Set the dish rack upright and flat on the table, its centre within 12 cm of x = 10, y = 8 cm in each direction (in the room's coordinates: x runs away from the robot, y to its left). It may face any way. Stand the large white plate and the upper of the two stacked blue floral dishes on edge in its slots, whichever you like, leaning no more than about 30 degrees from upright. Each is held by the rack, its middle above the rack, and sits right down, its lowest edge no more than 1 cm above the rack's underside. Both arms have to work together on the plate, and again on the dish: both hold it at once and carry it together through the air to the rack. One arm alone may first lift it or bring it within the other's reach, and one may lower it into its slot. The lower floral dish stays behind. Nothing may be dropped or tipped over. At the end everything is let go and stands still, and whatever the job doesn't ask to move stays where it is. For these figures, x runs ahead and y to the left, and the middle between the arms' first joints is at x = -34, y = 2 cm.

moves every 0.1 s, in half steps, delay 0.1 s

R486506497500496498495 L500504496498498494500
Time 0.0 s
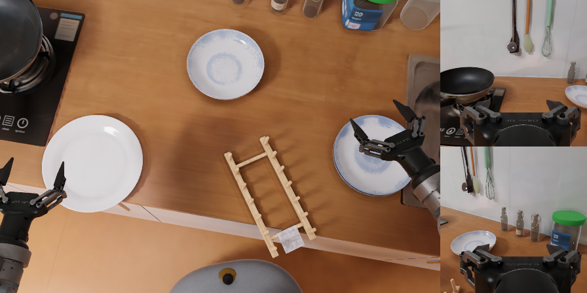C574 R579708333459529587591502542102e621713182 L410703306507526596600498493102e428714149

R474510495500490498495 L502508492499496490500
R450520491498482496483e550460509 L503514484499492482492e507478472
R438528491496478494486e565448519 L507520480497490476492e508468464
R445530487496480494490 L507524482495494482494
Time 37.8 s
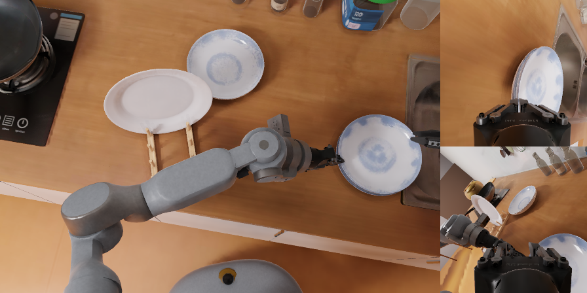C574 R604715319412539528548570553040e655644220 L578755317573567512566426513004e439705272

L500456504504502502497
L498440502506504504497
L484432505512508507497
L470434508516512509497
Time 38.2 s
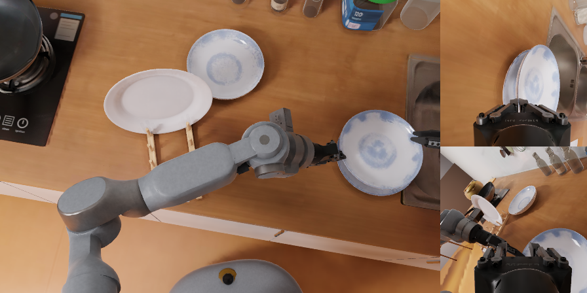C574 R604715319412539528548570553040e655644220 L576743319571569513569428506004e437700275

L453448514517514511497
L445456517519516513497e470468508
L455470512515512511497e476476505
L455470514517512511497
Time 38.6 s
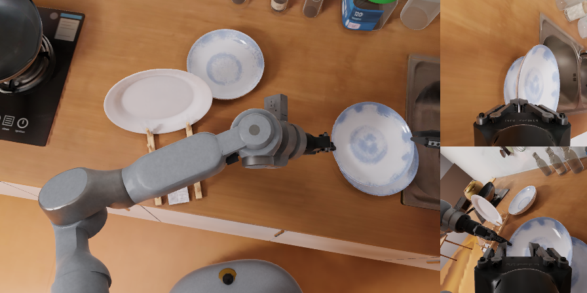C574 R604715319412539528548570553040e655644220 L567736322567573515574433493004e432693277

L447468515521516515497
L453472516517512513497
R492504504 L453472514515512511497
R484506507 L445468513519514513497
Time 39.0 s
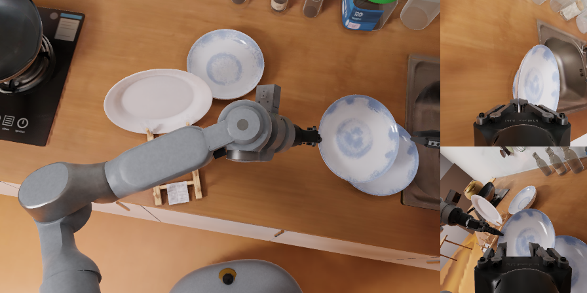C574 R604716319413540529549570552040e655645220 L556729325561577518578443475004e425684278

R480506505 L451470520517510511497
R459512510 L453468516517512511497e466438504
R447520515 L449470515517514513497e464428502
R441518513e501504524 L451472518517512513497
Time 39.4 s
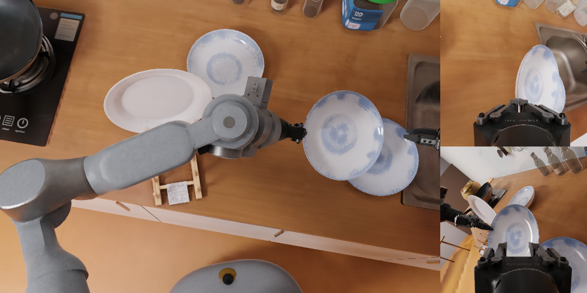C574 R598719322413540529549570552040e656645221 L547722328557579523580453463004e420676278

R453514510e501502520 L461480512513510511497
R464512508 L468484506512508509497e478448497
R468508506 L473484511510506507497e478440497
R472504507 L475488511508504506497
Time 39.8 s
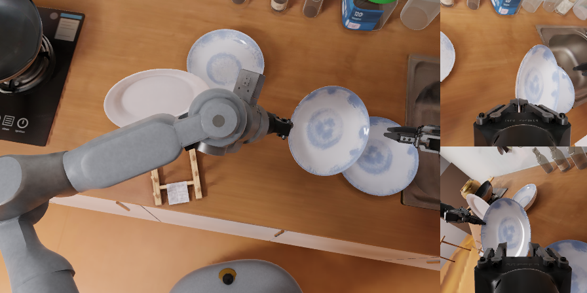C574 R591721323413540529549570552040e656646224 L541718329554580526580461454004e415667278

R478504507 L480492509506504506497
R480504507 L484494507506504504497e488454497
R486500505 L490496505e490446497
R486500503 L486496507504500502497
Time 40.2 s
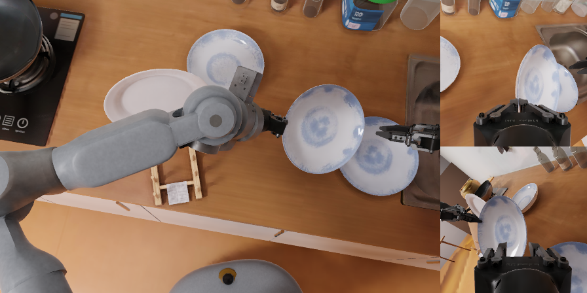C574 R588723324413540528549570552040e656648226 L538716330553580527579464450004e413658277

R486500505 L484496507504500504497
R482502505 L484494507506502504497e494456496
R484502503 L488494507504502504497e494448496
R488498501 L490498507
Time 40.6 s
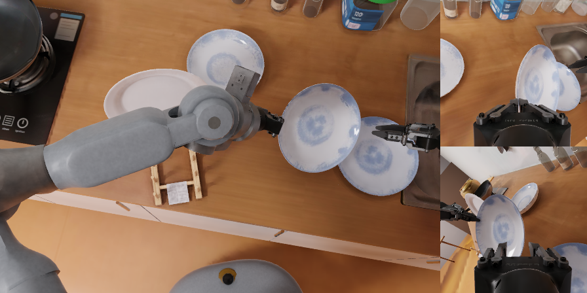C574 R586723325413540528549570552040e656648226 L536715331552581528579467448004e412652276

R494498502 L496502506
R496498502 L498502504
R496498502 L498500506
R496498502 L498500504
R496498502 L498500504
R496498502 L498500504
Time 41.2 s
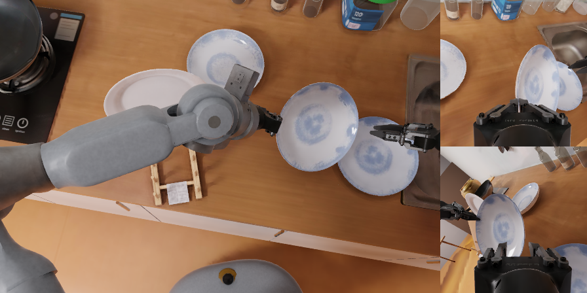C574 R586723325413540528549570552040e656648227 L536715331552581528579467448004e412650276

L498500504
L498500504
L498500504
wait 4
R496506506498498502500
R491514514494494502500
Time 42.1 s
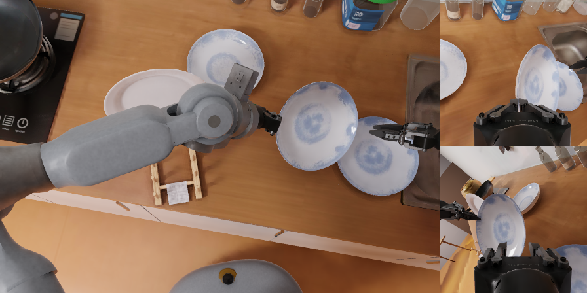C574 R584724326412539527547571552040e656651229 L535715331551581528579468448004e412649276

R481522519492492504500
R479520523494494504500 Le502458498
R481518517496494502500 Le504448496
R483512513
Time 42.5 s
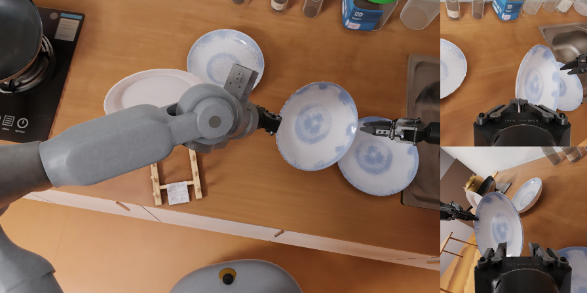C574 R580728329410538521544574552040e655655234 L535715332551581528579468448004e412646276

R484508509
R486506505 L504502496e504472498
R486506503 L504500498e506462496
R486506501
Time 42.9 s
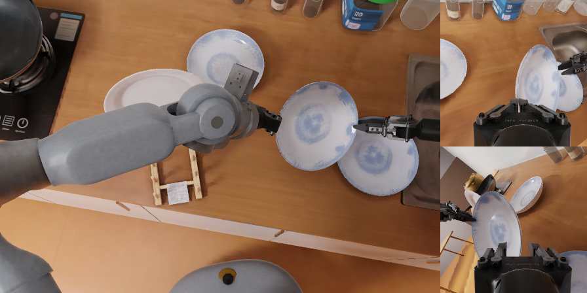C574 R577729330410539521544574552040e655657236 L535715331551581528579468448004e413640276

R490502499
R492504500
R490506501 Le506470496
R490506501 Le506464494
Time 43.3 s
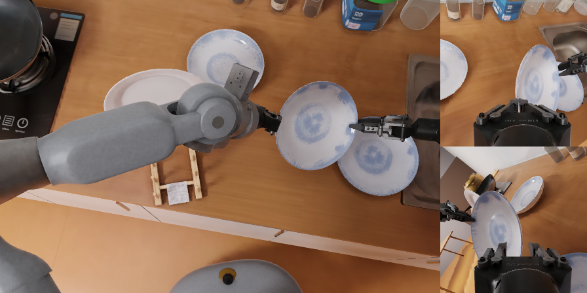C574 R576730331410538521544574552040e655658237 L536715331552581528579467448004e413637276

R494502500498500500460
R500502498498500500460
R500502498500500500472
R500500498500500500492
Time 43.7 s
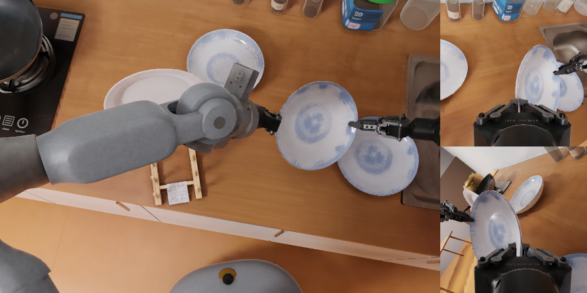C574 R575731331410539521544574551003e655658237 L535715332551581528579468448003e414634275

R498498498
R498498498
R498498496
R498498496
R498498498
R498496498
R498498496
R498498496
R498498498
R498498498
R498498496
R498498496
R498498498
R498496498
R498498496
R498498496
R484492497504500502498 L486498497506500498497
R468488496508500500498 L470494494510500499497
R446482491514500499498 L448490489514502497497
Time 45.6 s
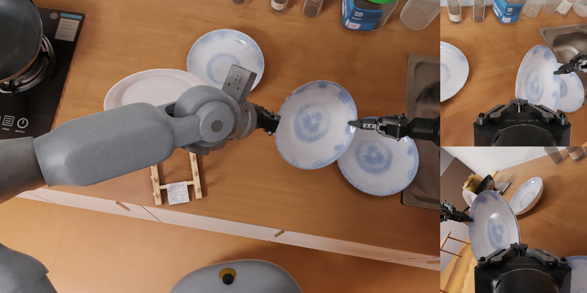C574 R571729332411539524545571555003e655657237 L531714331552579532579470446004e409634271

R434476491520500499498 L434486489520502497497
R436476489518500499498 L439486485518502499497e439490443
R436476489518500499498 L439486485518502499497e443490439
R430476490520500499498 L433484489520502497497
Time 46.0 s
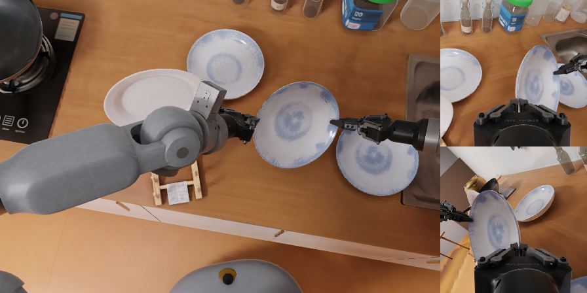C574 R560726331412537530547563562003e655656235 L520711330554574541578476442004e398635261

R426476490520500499498 L429486486520502497497
R429478488520500499498 L431488486520502497497
R429480488520500499498 L431490486522502497497
R427482488520500497498 L429492486520502497497
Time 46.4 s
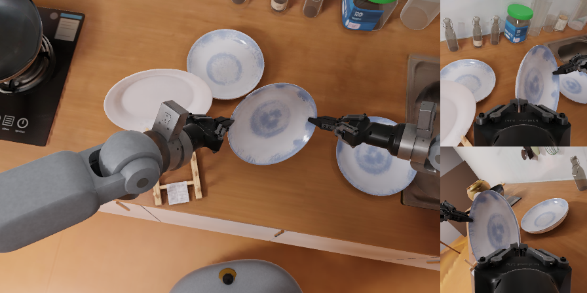C574 R544721331413532537549550572003e655657236 L504708327557564552576484437004e384640243

R427486488520500497498 L429498486520502499497
R427490488520500499498 L429502486520500499497
R427494486520500499498 L431504486520500497497
R427496488520500499498 L431506486520502497497
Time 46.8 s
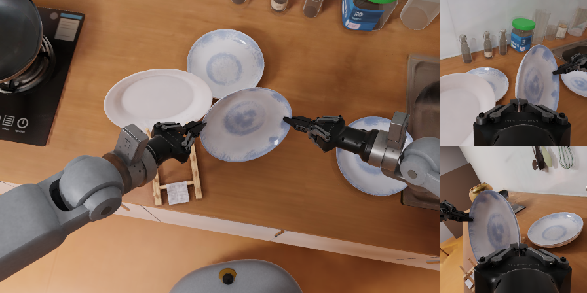C574 R532719330414528542551538577003e654660240 L491707325558555560575493434004e377645225

R427498488520500499498 L429508488520502497497
R427498488520500497498 L429508488520500497497
R427498486518502497498e485554527 L431508488520500495497
R427498488520502499498e481562527 L428508490520500495497
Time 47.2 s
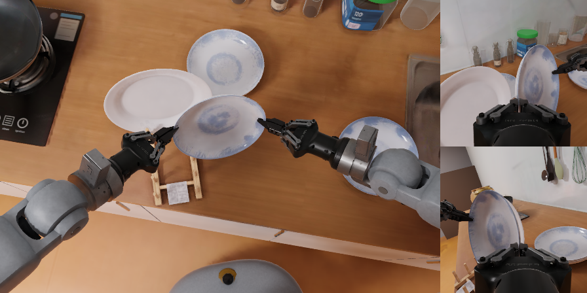C574 R516718329416523549553522582003e651670247 L474708323560543567573503432004e373652204

R427498488520500499498 L428508490520502497497
R427498488520500499498 L430508492520502497497
R431500488518500499498 L434510495518500497497
R440504489514500499498 L444512493514500497497
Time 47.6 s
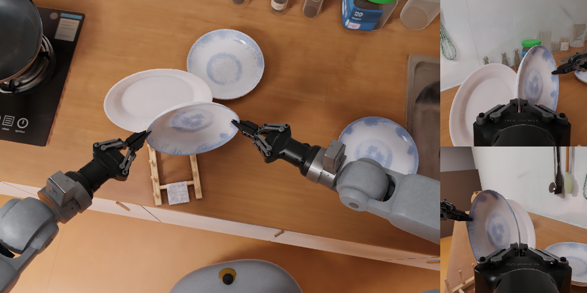C574 R502718328417516553554509583003e646680253 L461709321562531572573511432004e374656191

R460502490508500500498 L464506494510500499497
R468504490506500500498 L472508497508500498497
R470504492508500498498 L474508497508502498497
R470506492508498498498 L474510497508500498497
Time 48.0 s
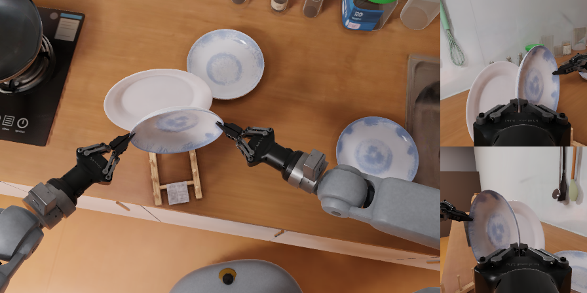C574 R496718327417514554555504583003e642687257 L454711320563526573572515433004e375656187

R476504493506498500498e486528503 L480508497506500498497
R480506493504498500498e488526501 L484508495504500498497
R482502495 L484504497
R482502495504500500498 L486504497504500500497e500490502
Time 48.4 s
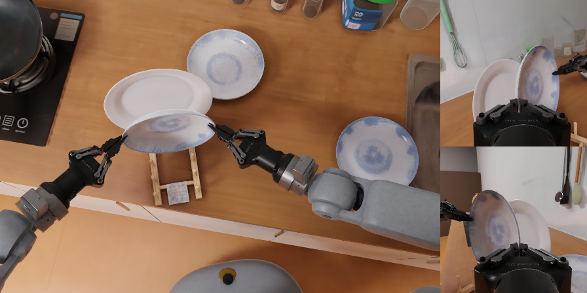C574 R493719327417512554555502584003e640691258 L451712320563524574572516433004e375656186

R482502495 L486504499506500500497e500490504
R484504495504500498498 L488506499
R490502495 L494504500
R494502496
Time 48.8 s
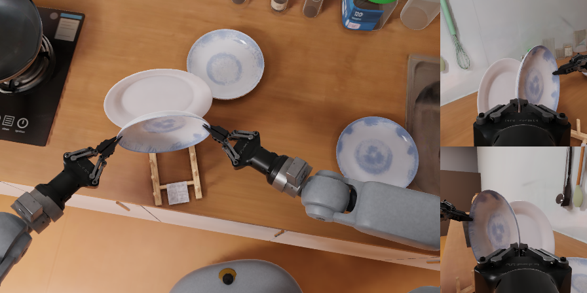C574 R491719326418511555556499583003e638693259 L449713320563522574572518433004e375655187

R496500496
R496500496
R496500496
R496500496
R496500496
R498500496
R498500496
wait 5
R498506498 L502506500502502498497
R500512498 L502512500
R500526498 L502528500
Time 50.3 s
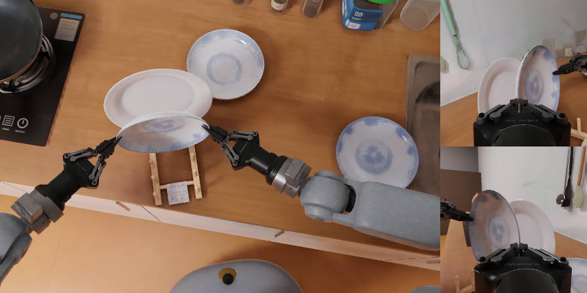C574 R491721326417511555555498583003e638694259 L449715320564521574572518433004e374655189

R500536496498500500498 L502538500498502500497
R500546494 L502544498
R498542494 L500542496
R498530494 L500530496
